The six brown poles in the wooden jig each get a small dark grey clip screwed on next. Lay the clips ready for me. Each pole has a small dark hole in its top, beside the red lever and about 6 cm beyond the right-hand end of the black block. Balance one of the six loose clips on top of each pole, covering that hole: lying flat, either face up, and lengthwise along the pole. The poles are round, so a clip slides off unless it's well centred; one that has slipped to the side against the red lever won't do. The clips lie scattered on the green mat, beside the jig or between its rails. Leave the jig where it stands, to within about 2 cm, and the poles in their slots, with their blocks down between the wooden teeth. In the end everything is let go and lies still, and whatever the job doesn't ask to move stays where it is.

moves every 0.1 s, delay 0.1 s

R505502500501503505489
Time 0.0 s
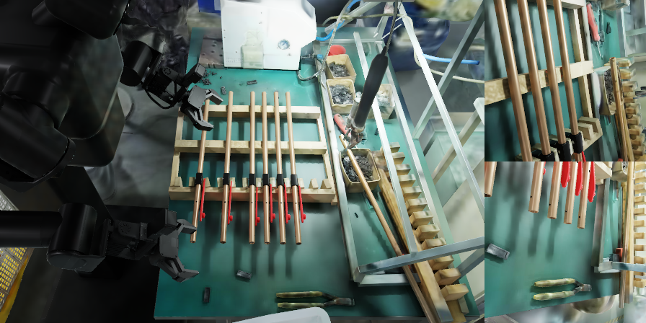C554 R477732348581558508511500401107e354671340 L485730459581556483479501402107e360670480

R510503500501506510489
R520498502502508512477e531533500
R523498503502509514483e544541503
R525497502501509514475
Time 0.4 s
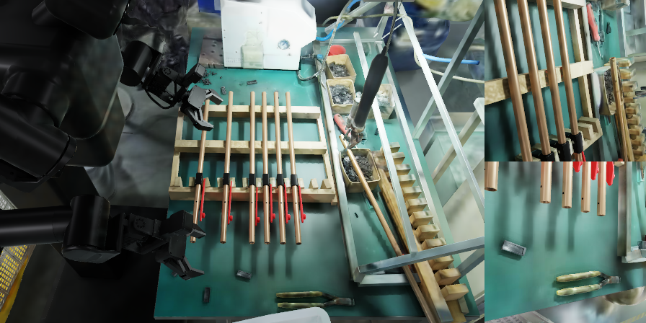C554 R480736348567574501499502400084e364680344 L485730459581556483479501402107e360670480

R525496501502510514483
R524496501503510513475e568536519
R524496500502511513482e565526503
R518502495501511516474e563520495
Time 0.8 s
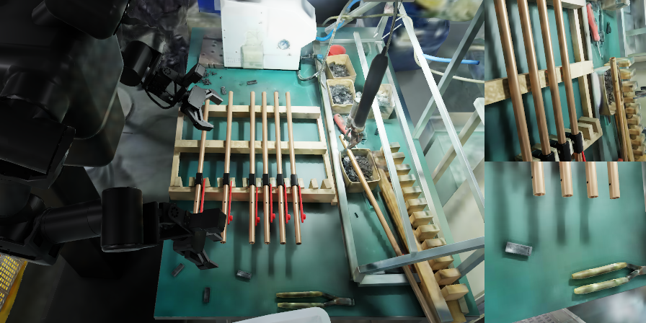C554 R487737350550586496485504401055e385693349 L485730459581556483479501402107e360670480

R517503496502511519483e570516493
R518505496502510518482e561511479
R520506495502508516490e547499436
R518507493502507513494e538491421
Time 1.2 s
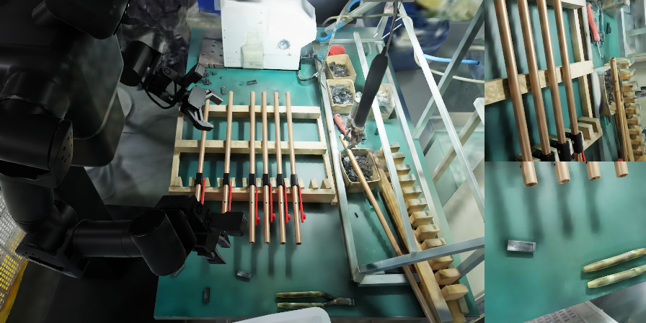C554 R492738351536593494473504404032e400696342 L485730459581556483479501402107e360670480

R508510491499503511500e526487436
R503509495497500505500
R503507500
R503507501500500501500e505495486
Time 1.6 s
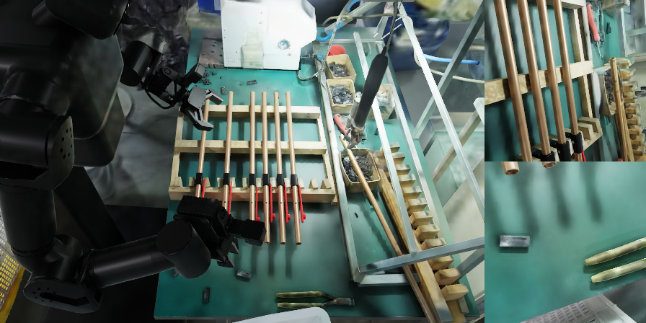C554 R495742349527596492470500405031e408694325 L485730459581556483479501402107e360670480

R503507501501501502500e507494483
R502507499
R502505500
R501502499
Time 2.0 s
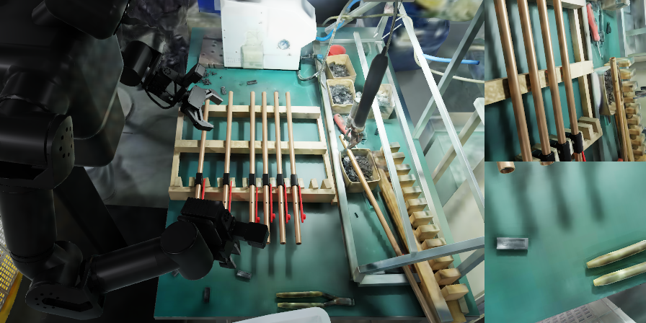C554 R495744349525597493469501405031e410693321 L485730459581556483479501402107e360670480

Re502498494
Re502498494
hold
hold
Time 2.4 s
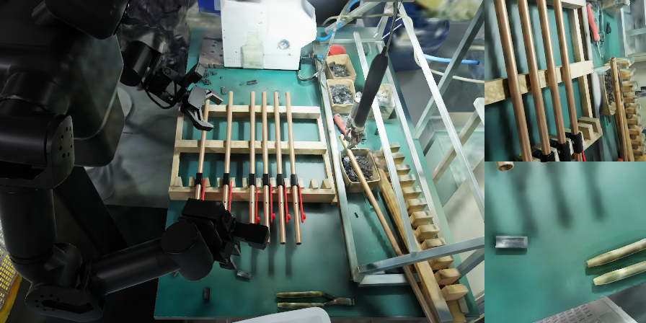C554 R496744349525597493469501405031e410692320 L485730459581556483479501402107e360670480

hold
R502502500
R503505500
R503507499
R503506499e506496491
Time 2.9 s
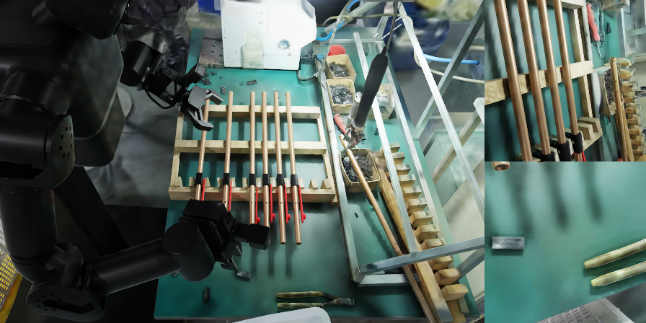C554 R497746349525596493469501405031e411692320 L485730459581556483479501402107e360670480

R503506499e507495489
R503506496
R502505498
R503505498
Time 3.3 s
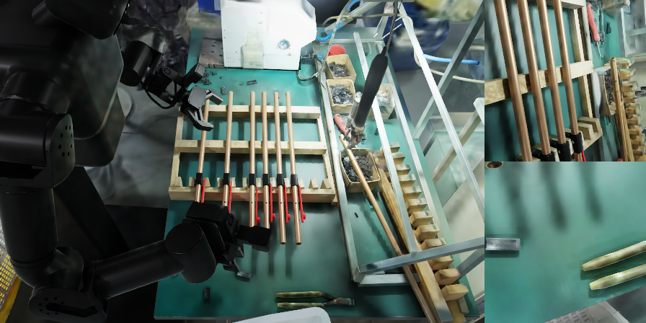C554 R498747349525597493470501405031e412691318 L485730459581556483479501402107e360670480

R503506498
R503506498499500501500e506496492
R503506498e507495491
R504506497
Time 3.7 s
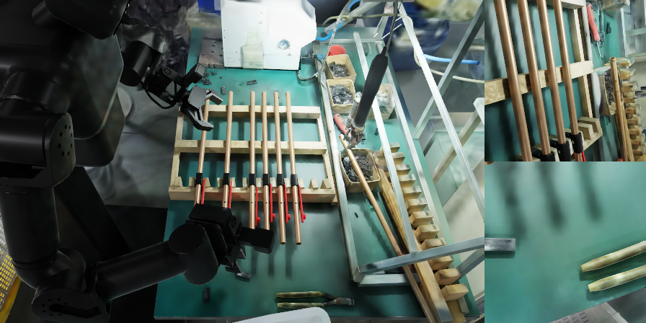C554 R499750349525597493470500405031e414691317 L485730459581556483479501402107e360670480

R504507497
R504507497
R503506498
R503506498
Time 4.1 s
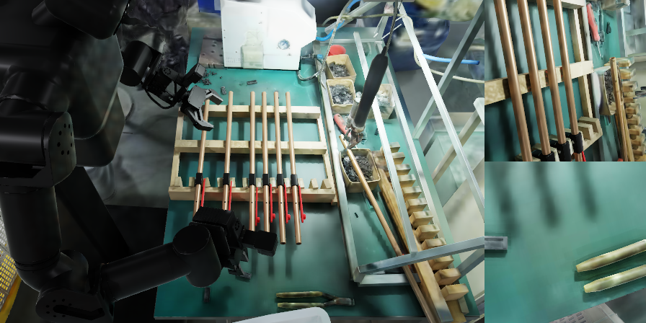C554 R501752348525597492470500405031e416690316 L485730459581556483479501402107e360670480

R502504499
R502504499500499500495
R502506500500499500495e504497495
R502508498
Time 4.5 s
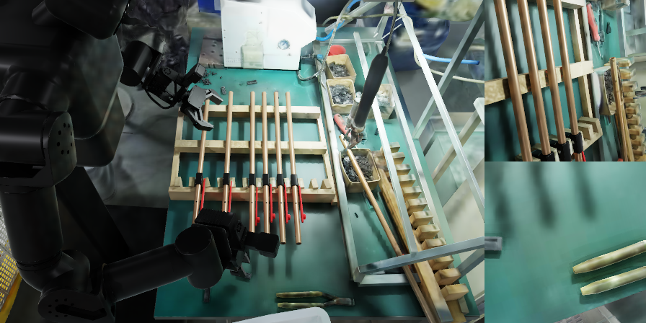C554 R502754348525597493471500404027e417690316 L485730459581556483479501402107e360670480

R502507497
R502507497
R502507498
R502507498
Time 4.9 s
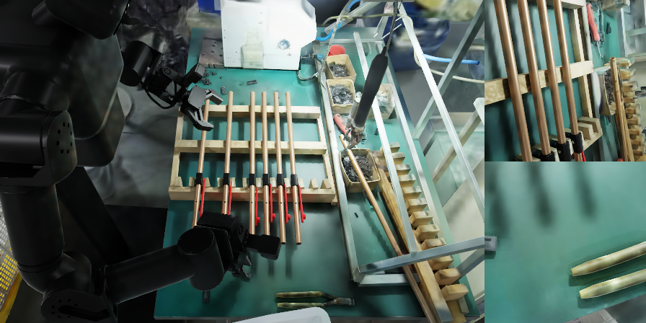C554 R503756347525597492471500404027e418689315 L485730459581556483479501402107e360670480

R502507499
R502507499
R502507499
R502507499
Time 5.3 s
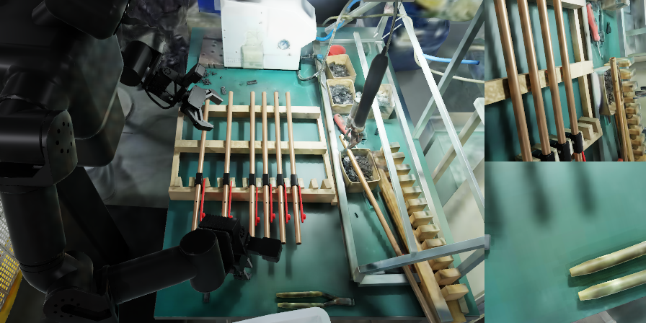C554 R504759347525597492471500404027e419690316 L485730459581556483479501402107e360670480

R502507499
R502507500
R501505500
R500504500
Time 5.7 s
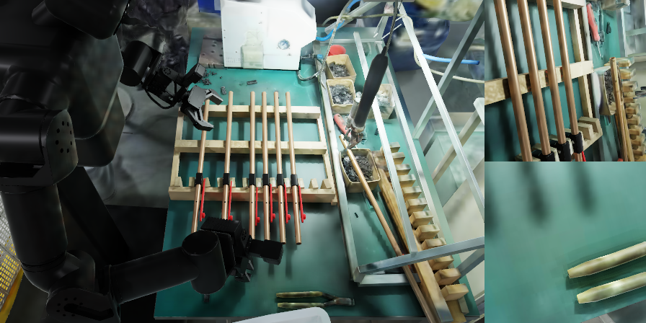C554 R504761347525597492471500404027e420690316 L485730459581556483479501402107e360670480

R500504499
R500504500
R500503500
R500503500
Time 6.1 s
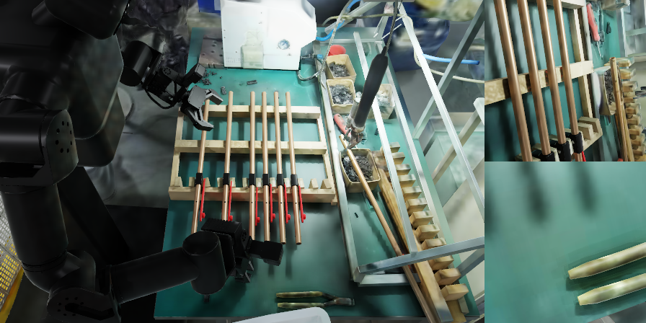C554 R504762347525597492471500404027e420690316 L485730459581556483479501402107e360670480

R500503499
R500503500
R500503500
R500502500
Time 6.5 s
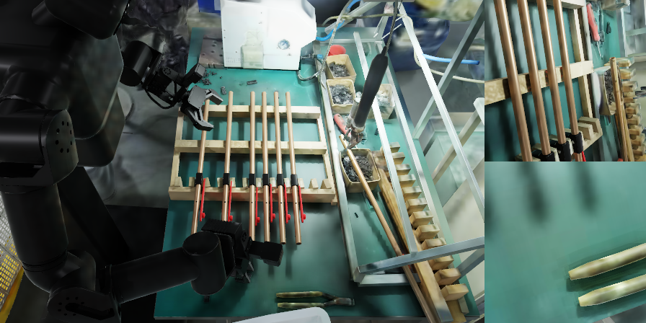C554 R505763346525597492471500404027e420690316 L485730459581556483479501402107e360670480

R500502500
R500503500
R500503500
R499503499
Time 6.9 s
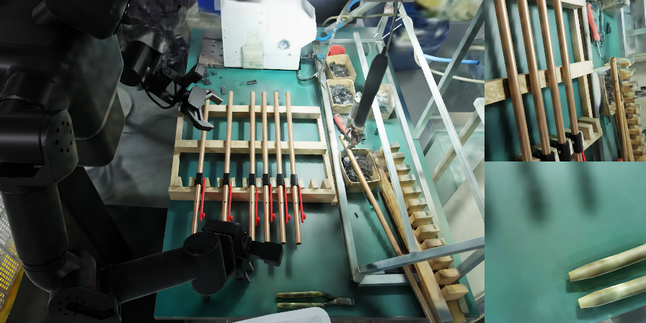C554 R505763347525597492471500404027e420690317 L485730459581556483479501402107e360670480

R500500500
hold
hold
hold
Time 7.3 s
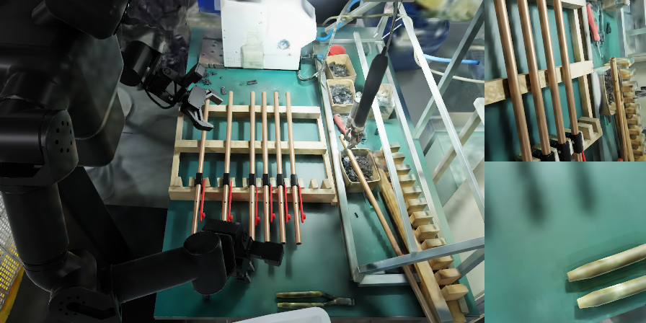C554 R505763347525597492471500404027e420690317 L485730459581556483479501402107e360670480

R500499500
R500498500
R500498500500500499483
R500499500500500499483
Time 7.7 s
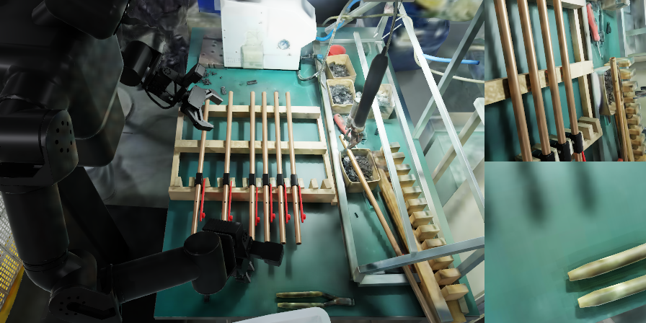C554 R505763347525597492471500404021e420690317 L485730459581556483479501402107e360670480

R500500499500500500489
hold
hold
hold
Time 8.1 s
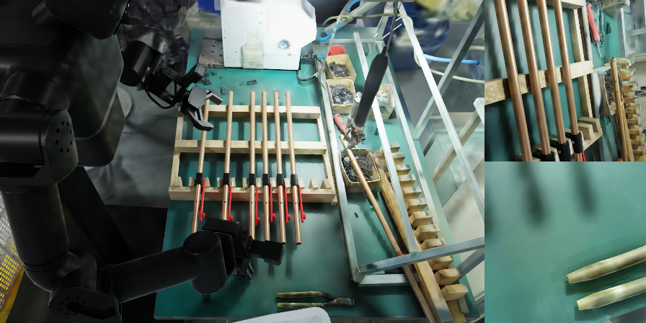C554 R505763347525597492471500404013e420689316 L485730459581556483479501402107e360670480

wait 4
R500489500500497500495
R500478500500493500506
R504462502500489499500
R506453504500486499500
R513456510500487498500
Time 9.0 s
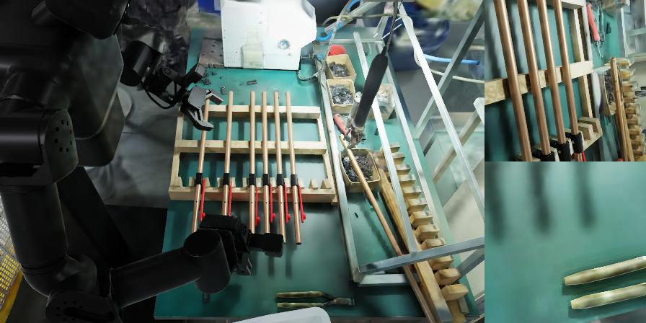C554 R504750348524597497485500401012e423687313 L485730459581556483479501402107e360670480

R517464514500488498500
R514477517500485499500
R512487514500482499500
R510493512500481500500e527483489
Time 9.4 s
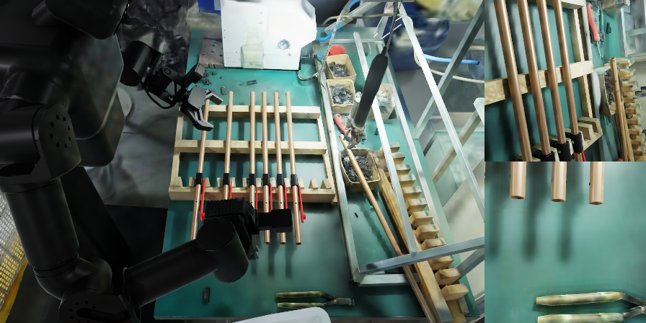C554 R509740354526597503507501400012e432683310 L485730459581556483479501402107e360670480

R511494512499481499500e529480489
R513495512498480499500
R513495516499480500500
R516496520500480499500
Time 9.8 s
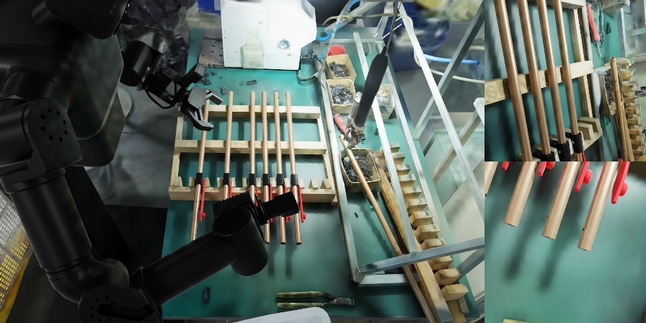C554 R513739359524597509534500406012e443677309 L485730459581556483479501402107e360670480

R517497524500480499500e534479503
R517497525500480500500e536474502
R519497520498480499500
R518497521498480499500
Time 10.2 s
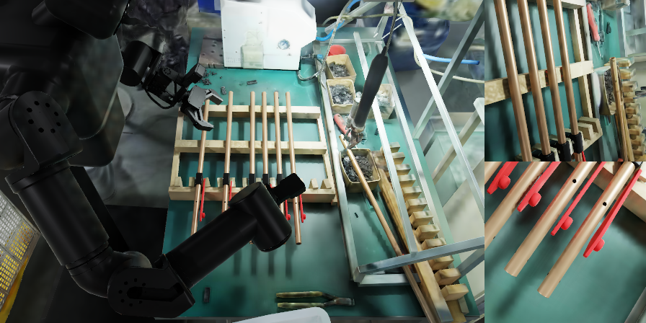C554 R520739368520597516559501419012e456669311 L485730459581556483479501402107e360670480

R516498525499479499500
R518498524500479499500e531468508
R518498523499480499500e530467511
R519498521498480498500
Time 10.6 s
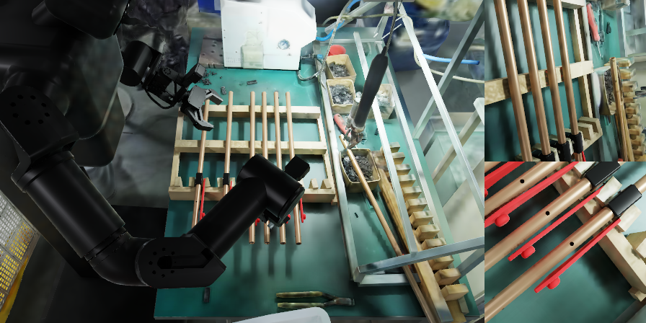C554 R526739377515597522580502439012e467659315 L485730459581556483479501402107e360670480

R517498523499479499500
R515499521499479499500
R515500519499480499500
R512501516499480499500
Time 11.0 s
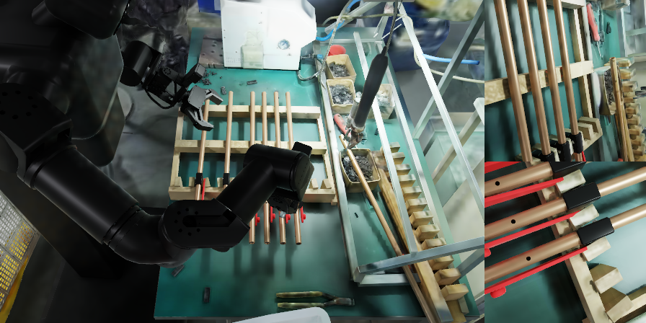C554 R532738386508596525594501465012e475650321 L485730459581556483479501402107e360670480

R510501513499480499500
R508501511499480500500
R507502510499480500500
R508505512499488499500
